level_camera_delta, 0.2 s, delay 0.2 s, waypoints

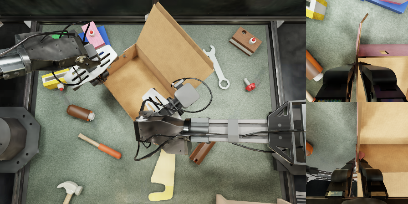R 70 641 102, 43 82 38, -64 -2 77, 5. L -164 640 183, 0 100 1, 78 0 63, 3. Camera 712, 0 98 18, 100 0 0

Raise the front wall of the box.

R501503499499498499525 L500504499499499500497
